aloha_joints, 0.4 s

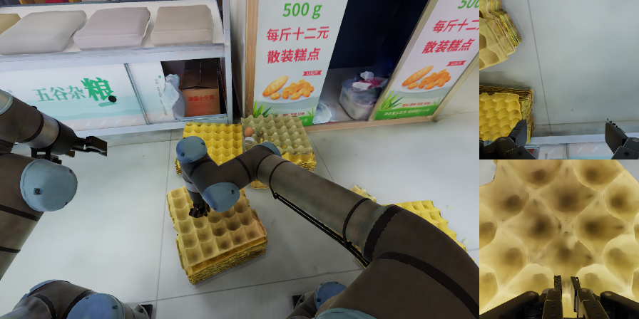R joints 123 -93 113 -111 -91 -31, 301 49 203, 1 0 -100, -90 43 -1, 13. L joints 72 -126 112 -104 -83 -15, 379 360 428, 47 -1 -88, 0 100 -1, 87. Camera -110 -49 920, 67 -3 -74, -5 -100 0
[1.263, -2.195, 1.947, -1.810, -1.447, -0.266, 1.00, 2.152, -1.632, 1.976, -1.936, -1.581, -0.533, 0.15]

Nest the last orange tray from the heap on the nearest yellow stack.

[1.263, -2.195, 1.947, -1.810, -1.447, -0.266, 1.00, 2.151, -1.602, 2.033, -2.021, -1.581, -0.534, 0.55]
